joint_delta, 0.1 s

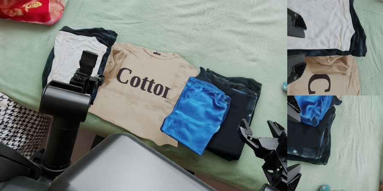R joints 30 -10 -23 -130 0 41 34, 369 -353 162, 78 17 -61, 25 -97 4, 82. L joints 14 5 1 -137 -17 87 -9, 349 316 118, 50 20 -84, 4 -98 -21, 36. Camera 158 23 935, 21 7 -98, 32 -95 0

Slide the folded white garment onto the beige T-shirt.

L499498502513500487501499
